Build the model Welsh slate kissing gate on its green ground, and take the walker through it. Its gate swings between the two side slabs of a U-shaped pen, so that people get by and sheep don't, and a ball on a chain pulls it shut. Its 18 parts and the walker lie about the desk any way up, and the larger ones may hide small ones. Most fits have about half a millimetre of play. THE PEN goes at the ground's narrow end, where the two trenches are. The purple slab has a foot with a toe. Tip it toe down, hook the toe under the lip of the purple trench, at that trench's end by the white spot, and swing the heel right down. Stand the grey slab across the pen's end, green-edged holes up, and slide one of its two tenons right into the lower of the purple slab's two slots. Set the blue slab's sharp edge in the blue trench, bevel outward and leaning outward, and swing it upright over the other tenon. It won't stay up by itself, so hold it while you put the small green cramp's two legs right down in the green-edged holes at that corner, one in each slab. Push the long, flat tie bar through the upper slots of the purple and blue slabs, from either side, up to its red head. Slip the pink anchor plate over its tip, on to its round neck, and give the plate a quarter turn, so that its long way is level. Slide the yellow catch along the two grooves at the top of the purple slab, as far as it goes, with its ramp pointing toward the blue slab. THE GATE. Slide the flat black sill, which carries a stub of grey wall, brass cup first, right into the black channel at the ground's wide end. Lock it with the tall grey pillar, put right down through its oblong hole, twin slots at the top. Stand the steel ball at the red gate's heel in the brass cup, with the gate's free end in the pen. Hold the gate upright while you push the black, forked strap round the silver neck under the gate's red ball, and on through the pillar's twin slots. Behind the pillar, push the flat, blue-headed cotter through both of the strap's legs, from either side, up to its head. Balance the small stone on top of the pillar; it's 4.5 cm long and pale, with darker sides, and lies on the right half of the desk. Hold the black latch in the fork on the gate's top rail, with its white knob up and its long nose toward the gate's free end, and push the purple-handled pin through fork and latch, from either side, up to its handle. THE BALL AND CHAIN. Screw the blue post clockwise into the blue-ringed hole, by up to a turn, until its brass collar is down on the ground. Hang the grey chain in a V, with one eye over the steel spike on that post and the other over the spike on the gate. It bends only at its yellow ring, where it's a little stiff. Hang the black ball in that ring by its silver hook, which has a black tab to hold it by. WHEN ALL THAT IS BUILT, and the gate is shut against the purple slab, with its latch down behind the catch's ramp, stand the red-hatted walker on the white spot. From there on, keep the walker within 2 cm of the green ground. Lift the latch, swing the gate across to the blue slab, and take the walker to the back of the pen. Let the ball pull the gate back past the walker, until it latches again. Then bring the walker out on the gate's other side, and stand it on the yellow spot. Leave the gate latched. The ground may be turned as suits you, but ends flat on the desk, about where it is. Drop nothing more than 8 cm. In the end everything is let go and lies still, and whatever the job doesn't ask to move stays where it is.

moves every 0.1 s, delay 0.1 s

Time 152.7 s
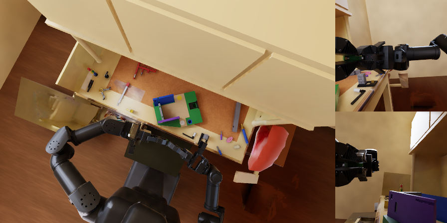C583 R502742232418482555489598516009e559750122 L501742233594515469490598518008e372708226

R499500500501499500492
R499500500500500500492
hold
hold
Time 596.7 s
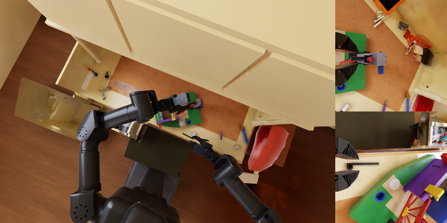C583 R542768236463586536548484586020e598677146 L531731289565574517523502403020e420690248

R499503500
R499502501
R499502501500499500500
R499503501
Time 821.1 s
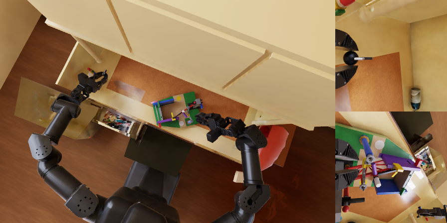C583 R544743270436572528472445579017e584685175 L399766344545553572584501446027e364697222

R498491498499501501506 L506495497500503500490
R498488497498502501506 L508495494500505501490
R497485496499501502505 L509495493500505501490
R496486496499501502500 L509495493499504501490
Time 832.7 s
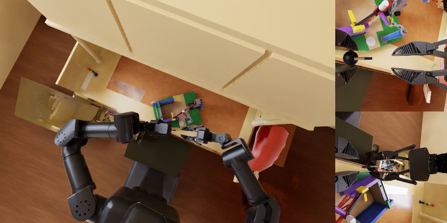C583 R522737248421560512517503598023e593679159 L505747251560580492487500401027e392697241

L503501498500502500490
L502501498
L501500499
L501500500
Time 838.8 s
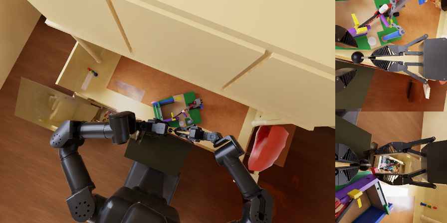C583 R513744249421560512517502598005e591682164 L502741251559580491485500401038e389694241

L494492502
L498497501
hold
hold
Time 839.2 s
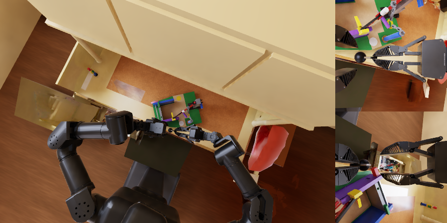C583 R513744249421560513517502598005e591682164 L500739251559580491485500401038e388692241

hold
R502494501501500499495 L499500501501501501532
R503488502502500498495 L500500501503502501532
R504484503503500497495 L501500501504502501524
R504483503502499497495 L501501500504503502508
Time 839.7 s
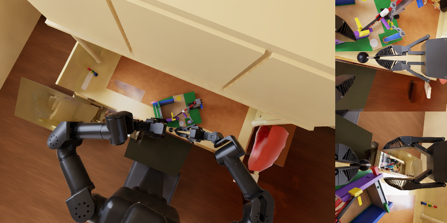C583 R515742250422562513518501598005e591681164 L500739252559581492483502401065e388692241

R502488502 L501500500503502501500
R504489504503499498495 L501500499503502501500
R508490505503499497495 L501500500504503501500
R510487506503500497495 L501500500504503501500
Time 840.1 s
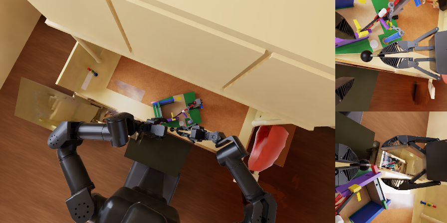C583 R516738251424564514516498599005e591678163 L500739252557582494480507402070e389691241

R510487507503500496495 L501500499504503501500
R510487507503500496495 L501500499504503501500
R510487507504500497495 L501500500504503501500
R509488507504499497495 L501500500504503501500
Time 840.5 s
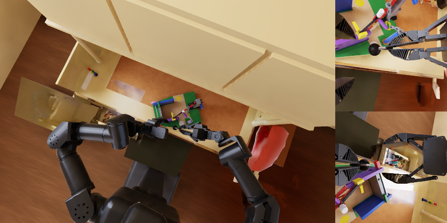C583 R520734253428567516516494599005e591675163 L500739253556583497477512404070e389690241

R508489506503499497495 L501500499504502501500
R509491507502500497495 L502500499504502501500
R510492507502499497495 L502500500504503502500
R512493508503499497495 L501500500504503502500
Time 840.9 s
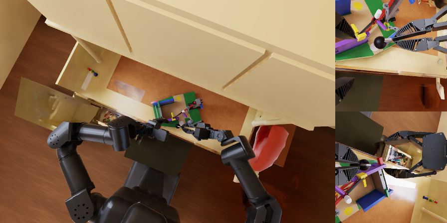C583 R524731255430570517515490598005e591674163 L501738253554584500474517405070e390689242

R512493508503500497495 L501500501504503501500
R512493508503500497495 L501501501504503501500
R511493508503499497495e500502501 L501500500504502501500
R511493508503499497495e500502502 L501500499504503501500
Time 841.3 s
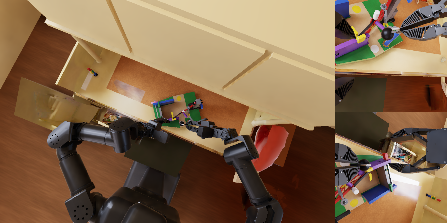C583 R529729258434572520514486598005e591673163 L501739253553585503470522407070e391688242

R510494507 L501500500504503501500e502491501
R510497507502499498495 L501500500504502502500e503491501
R511499508503499497495 L501499502504502502500
R512501507503500497495 L502500501504503501500
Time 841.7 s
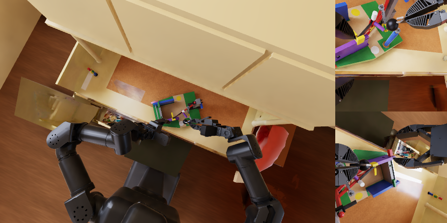C583 R534727261436574521512482598005e591673164 L502738253552585506467527410070e392685243

R513502507502500497495 L502500501504503501500
R512502507502499497495 L502500500504503501500
R512502508502499497495 L502500500504503501500
R512502507502500497495 L501500500504503502500
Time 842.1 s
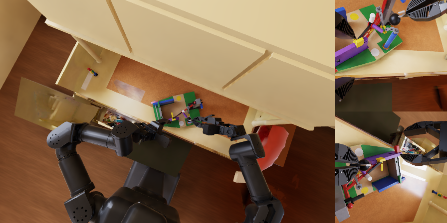C583 R539728264439576523510478597005e590673165 L502738254551586509463532413070e392684243

R511502506502500497495 L502500500504503501500
R509504506503499497495 L502500500504502501500
R509508506503499497495 L501500500504502502500
R509510506502499497495 L502499501505503501500
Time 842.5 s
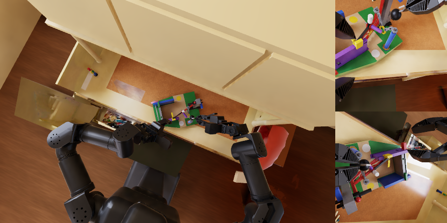C583 R544730267443578526509474596005e590674166 L503738254550586513460536416070e394683243

R509510506502499496495 L502500501505503501500
R509509506503500496495 L502501500504503502500
R509509506503500497495 L502500500504503502500
R509510505502499497495 L502500501504503501500
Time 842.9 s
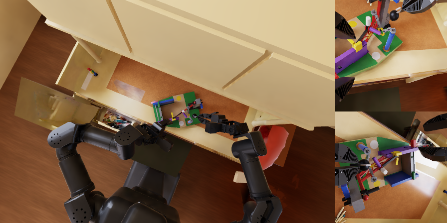C583 R548734269447580528507471595005e589675167 L504738255549586516456540420070e395681244

R507508505502499497495 L501500500503502501500
R502510504 L501500500504502501500
R500512503501500499495 L502500501505503501500
R500515502501500499495 L502500501504503502500
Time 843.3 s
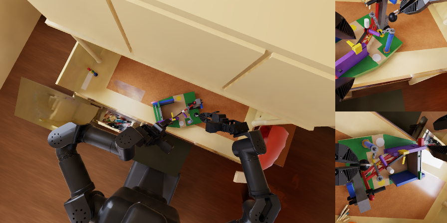C583 R550738271449581530505468595005e589677168 L504738255548585520453544424070e396680244

R499514502501500498495e500511501 L503500501504503502500
R499515502 L503499501505503501500
R496513502501499500495 L502500500505503501500
R498513502 L502500501505503502500
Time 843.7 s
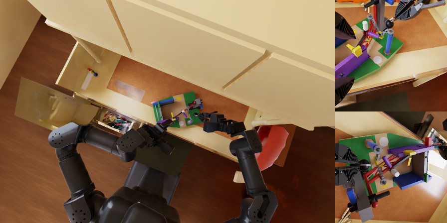C583 R550744272451582531504467594005e589680168 L505738256547585523449548428070e397678244

R499508501 L502500500503502501500
R498509502 L502500500503502501500
R497511503 L503500502504503502500
R495514502 L503500502505504502500
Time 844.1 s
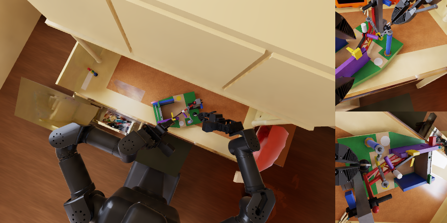C583 R550748273451581531504466594005e588682170 L506738256547584526446551433070e398677245

R496514502 L503500502506504502500
R495514502 L503500501506504502500
R496513502 L503500500505503502500
R496513502 L503500502507504502500
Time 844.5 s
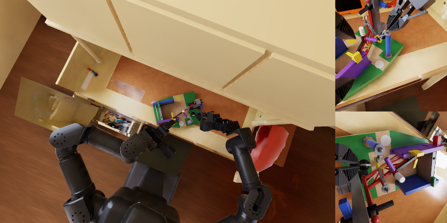C583 R548754273451581531504467594005e587685171 L507738257546583531442555440070e400674245

R496513503 L505499503509506502500
R496513503 L506499503510506503500
R497509502 L504500502507504503500
R498504501 L505500503509506503500
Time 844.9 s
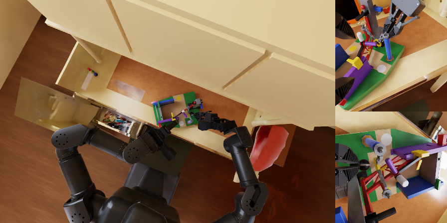C583 R547759274451581531504467594005e585687173 L509737259546580537436559451070e404671245

R499500500 L508498506513508504500
L509499505515509505500
L510499506516510505500
L509500506516510505500
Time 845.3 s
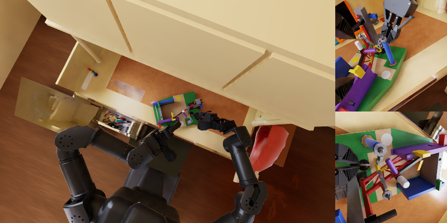C583 R546760275451582531504467594005e585688173 L513736261547575547429564470070e409665245

L509499506516509505500
L509499506516509505500
L509499507516509505500e519488497
L508499508516509505500e519489496
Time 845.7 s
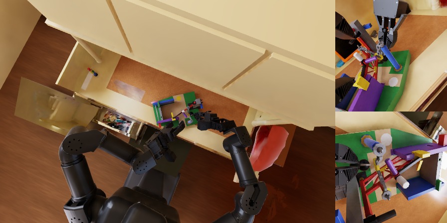C583 R546760274451581531504467594005e585688173 L518735263550565556423563496070e417658243

L507500507516508505500
L508499507516508505500
L508499507515508505500
L504499506509505503500
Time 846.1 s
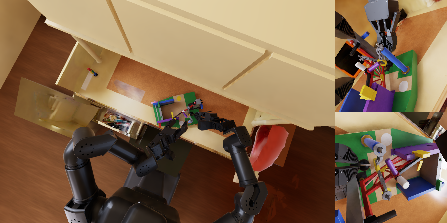C583 R546760274451581531504467594005e585688173 L522735265554555563420556520070e426653241

L503499505509505503500
L505498505512507503500
L504500505510505503500
L503500505510505504500e510500498
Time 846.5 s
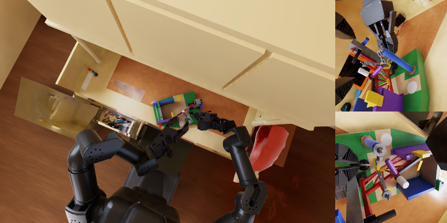C583 R546760274451581531504467594005e585688173 L524734267558548566420549534070e432650239

L505498504511506503500e509501498
L502501505510505503500
L501502503505503502500
L502500503506503502500
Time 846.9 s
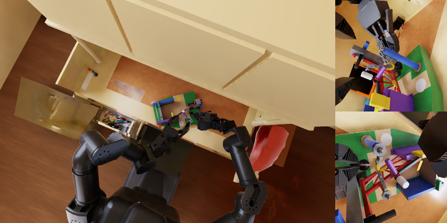C583 R546760274451581531504467594005e585688173 L526734268561541567421541546070e437650238

L503498503509504503500
L503499503509505503500e504505501
L503499503507504502500e496508505
L499503505506503502500
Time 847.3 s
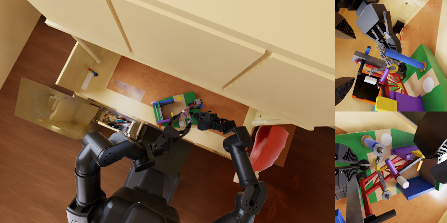C583 R546760274451581531504466594005e585688173 L528732269565535568424533556070e440650237

L501502502507504502500
L501501503507504503500
L502500503507504503500e499506503
L502499503506503502500e494509506
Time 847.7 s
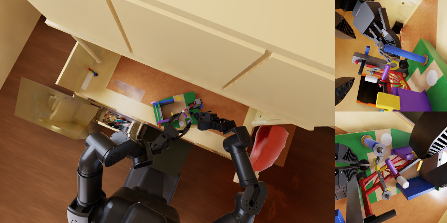C583 R546760274451581531504466594005e585688173 L529733269568531567427525563070e442651236

L499502504506502502500
L501501502508504502500
L501501502509505502500e502506502
L500501503508504502500e494508506
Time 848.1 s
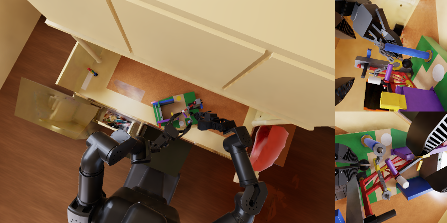C583 R546760274451581531504466594005e585688173 L530732270571526565430517570070e443652237

L499502504508504503500
L501501503511506504500
L501500503509504503500
L500500503507503502500e490507507
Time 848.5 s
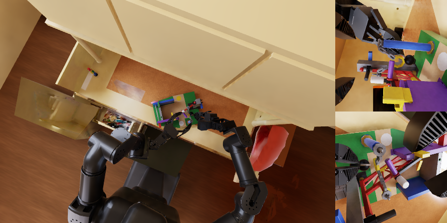C583 R546760274451581531504466594005e585688173 L530733270575520563435505576070e444654238

L502499501506504501500e483509510
L499500504503501500500
L500500501
hold
